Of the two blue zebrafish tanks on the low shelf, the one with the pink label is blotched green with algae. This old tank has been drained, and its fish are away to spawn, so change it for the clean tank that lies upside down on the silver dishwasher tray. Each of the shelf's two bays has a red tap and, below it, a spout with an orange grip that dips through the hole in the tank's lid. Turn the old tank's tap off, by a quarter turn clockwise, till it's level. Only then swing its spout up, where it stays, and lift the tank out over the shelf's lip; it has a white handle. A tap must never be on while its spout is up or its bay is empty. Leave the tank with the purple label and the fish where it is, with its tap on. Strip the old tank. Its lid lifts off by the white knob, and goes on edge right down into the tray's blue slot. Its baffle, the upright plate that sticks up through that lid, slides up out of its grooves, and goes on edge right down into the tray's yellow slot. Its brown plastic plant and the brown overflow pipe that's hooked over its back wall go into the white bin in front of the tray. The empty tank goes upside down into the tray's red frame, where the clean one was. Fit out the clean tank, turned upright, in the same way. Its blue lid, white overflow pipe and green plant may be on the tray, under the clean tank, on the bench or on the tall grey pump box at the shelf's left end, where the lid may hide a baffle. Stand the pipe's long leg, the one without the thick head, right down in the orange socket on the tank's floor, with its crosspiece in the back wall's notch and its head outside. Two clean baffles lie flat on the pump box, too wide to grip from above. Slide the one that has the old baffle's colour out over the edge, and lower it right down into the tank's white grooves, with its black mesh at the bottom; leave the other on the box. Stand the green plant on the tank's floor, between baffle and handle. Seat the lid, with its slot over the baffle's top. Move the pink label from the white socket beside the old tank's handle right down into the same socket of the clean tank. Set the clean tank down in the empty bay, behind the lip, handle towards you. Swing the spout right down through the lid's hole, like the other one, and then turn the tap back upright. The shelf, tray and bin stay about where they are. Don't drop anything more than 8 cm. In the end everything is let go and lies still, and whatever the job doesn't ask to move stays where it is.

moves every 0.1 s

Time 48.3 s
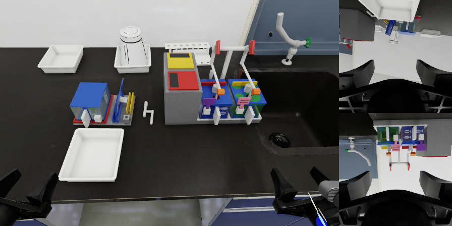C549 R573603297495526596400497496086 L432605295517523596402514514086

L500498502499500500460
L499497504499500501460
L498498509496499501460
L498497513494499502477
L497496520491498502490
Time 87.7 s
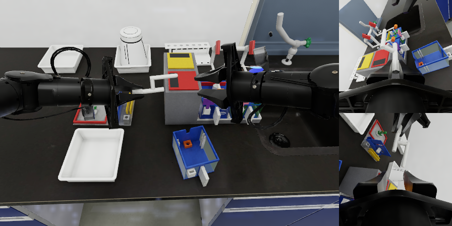C549 R522574332429545554468411532030 L487585338584539538512555417013

R571516492526506456500 L519504515528519527490
R572516495528506454500 L521504516532522530490
R572514496527505453500 L524503516534524531490
R572512497527504452500 L524502515535525531490
R571509497526503451500 L524500516536526531490
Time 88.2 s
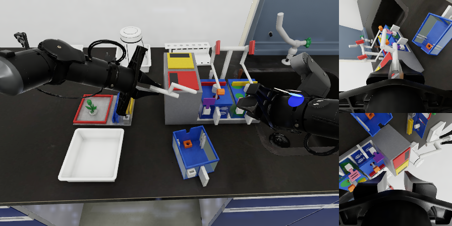C549 R547582322461560569419442505030 L497587342577557529461578451013

R570507497526502451500 L524499517537526530490
R564504497523501454500 L524496519538526530490
R557501497521501457500 L524494521540525529490
R543497500517501467500 L524492522540526529490
R531494503514501476500 L524490523541526528490
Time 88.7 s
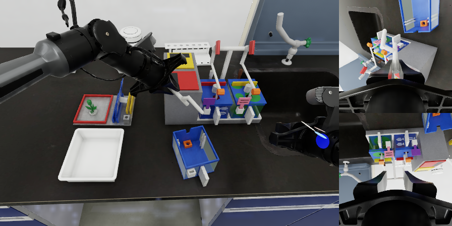C549 R568588314492561579400494494030 L508590346563573525423563510013

R516491506510501488500 L524489523541526528490
R507490508507500495500 L524488523541527528490
R503490510506500498500 L524490523540526528490
R503490512506500498500 L523491524539526528490
R503489514507501499500 L520494524534520521490
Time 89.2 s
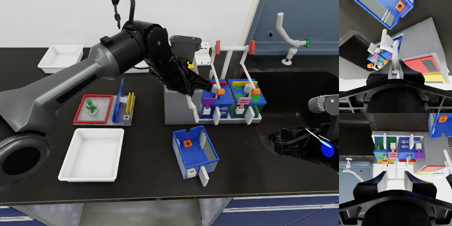C549 R570588312494561579400499493030 L518597350543584533422517560013

R504488515508502499500 L517495524529516514490
R504488515508502499500 L510502522522509506490
R504488515508501498500 L506507521518505500490
R503488514508501499500 L504507520516502497490
R502488512507501499500 L504505519514502497490
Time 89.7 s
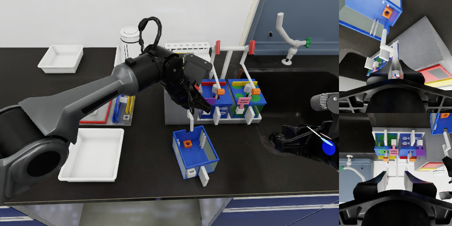C549 R571587313495559581400499494030 L520609351537586536428502569013

R501491510506501499500 L504491518514502496490
R500494507504500500500 L504479516514502496490
R499496504 L503473516514501496490
R498498502 L504471516514501495490
L504471516514502496490
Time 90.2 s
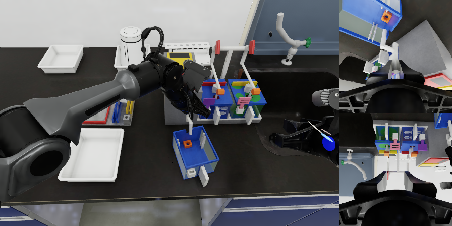C549 R571585315496555584400501494030 L519614351536586535428502569013

L504471517514502496490
L504470517514502495490
L504470516514501495490
L504473515513501496490
L504478513510501496490
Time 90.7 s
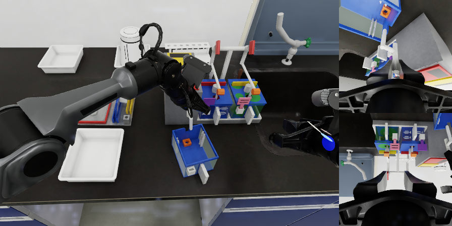C549 R571585315495555584400501494030 L519611352537584540428499570013

L505485509507501497490
L504491506504500497490
L503495503502500498490
L502498501
hold
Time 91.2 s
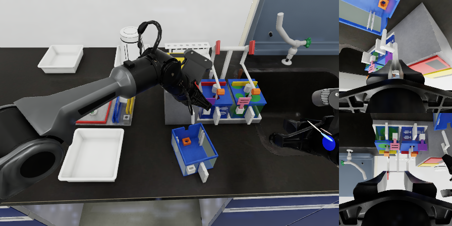C549 R571585315495555584400501494030 L521607355540580544429497570013

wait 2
L498500495
L497501489499500501490
L493503483498500502490
L491506479497500503490
L494519486495499504490
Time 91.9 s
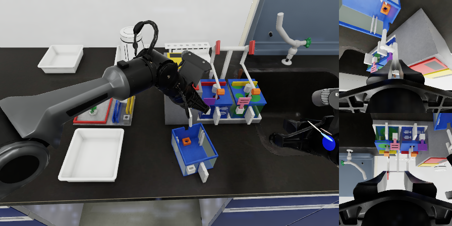C549 R571585315495555584400501494030 L518606351539581544429496570013

L498531494493498506490
L499537502490496507490
L499541505488495509490
L497536506489495508490
L495530505490495507490
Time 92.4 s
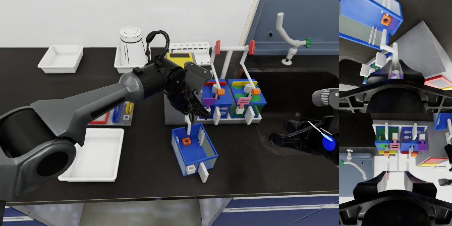C549 R571585315495555584400501494030 L519617352532587537427498568013

L495525504492496506490
L496522502493497505490
L498514500496498503490
L500507498498499501490
L499504497
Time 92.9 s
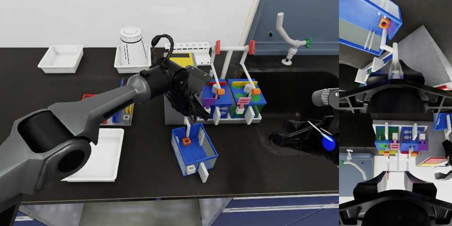C549 R571585315495555584400501494030 L519621354529589535426498567013

L499504497
L498504497
L498504496
L498504496
L498504496
L498504496
L498504497
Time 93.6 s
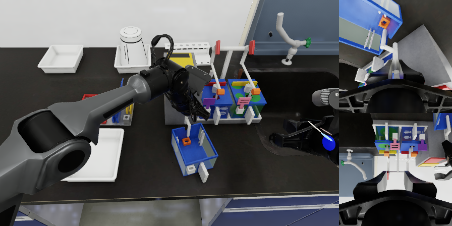C549 R571585315495555584400501494030 L519621354529589535425498566013

L498504497
L498503497
L499503497
L500502499
L500500499
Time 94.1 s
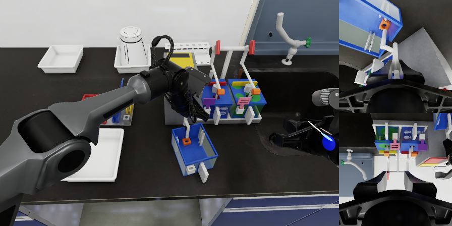C549 R571585315495555584400501494030 L519622354528590534425498566013

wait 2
L502504501
L503509502501500499490
L502512502
L502515503
L501513503
L501512504
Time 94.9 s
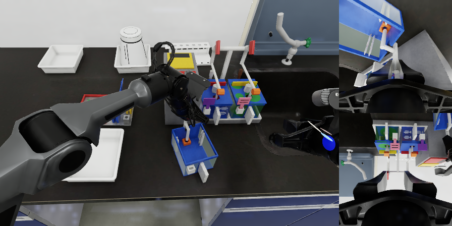C549 R571585315495555584400501494030 L519626353528590534425499566013

L500511504
L500511504
L500511505
L500510505
L499509505
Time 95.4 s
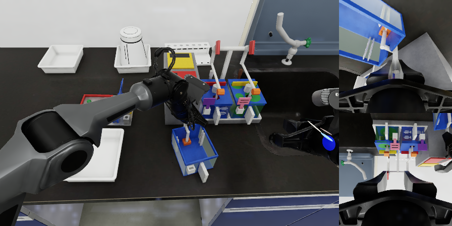C549 R571585315495555584400501494030 L519629353528590533425499566013

L499508505
L499505503
L499503501500500500490
L499503501
L499504502
L500504502
L499503502
L499503502
L499504502
L499503502
L499503502
L499503502
L499503501
L500502501
L500503501
L500502501
L500502501
L500502501
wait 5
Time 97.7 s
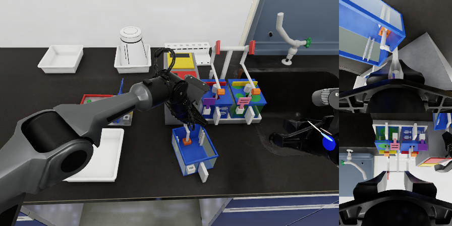C549 R571585315495555584400501494030 L519629353528590534425499566012

R500500500500500500540 L500501501500500500517
R500500500500500500540 L500500501500500500517
R497499505499499500539 L500499500500500500513
R493497511498498500520 L502491498
R483497525495497501508 L502480494
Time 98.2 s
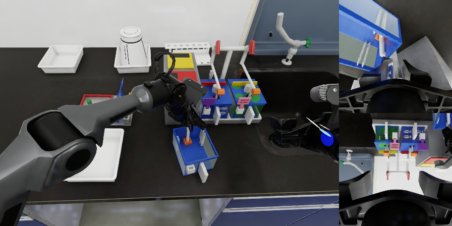C549 R570584318495556583400500493083 L518633354527590533425498566028

R475498537493495502500 L500472490
R467499552492496502500 L494463484
R461498561493496502500 L489456479
R458497566494498503500 L474455477500498498500
R457495567496498503500 L460457476500495497500
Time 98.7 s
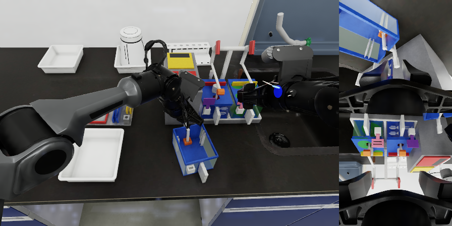C549 R556586342489566574401496489084 L513622349528590534424498566028

R456492568500500503500 L445462473501492496500
R456490567503501503500 L437466472502490494500
R457486566506502505500 L431470470504488493500
R457481567508502506500 L429473468505487492500
R457476566511502507500 L427475468507486491500
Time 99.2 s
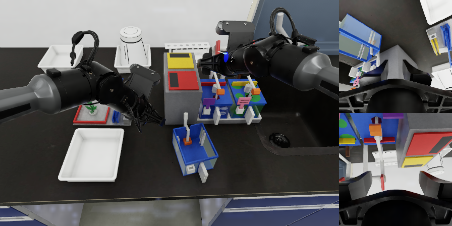C549 R538590374487565575401490491084 L484608338528586542416501554028

R457471565513503508500 L427477469508485491500
R460467561515503509500 L426478470510484492500
R462462558517503510500 L427479470512483492500
R468459548517503509500 L426479470515481493500
R473455539517502508500 L425479471517479494500
